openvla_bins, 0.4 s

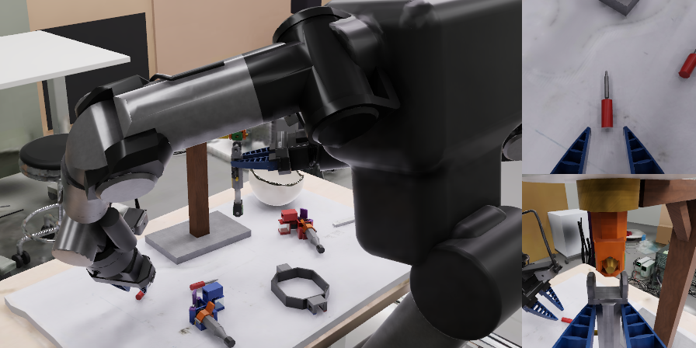R -45 -25 1396, -99 13 9, 3 -40 92, 22. L -239 218 1347, 13 49 86, 97 9 -21, 30. Camera 768, 0 -92 -40

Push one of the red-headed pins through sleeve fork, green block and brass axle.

128 128 128 128 128 128 0 129 131 135 128 128 128 76
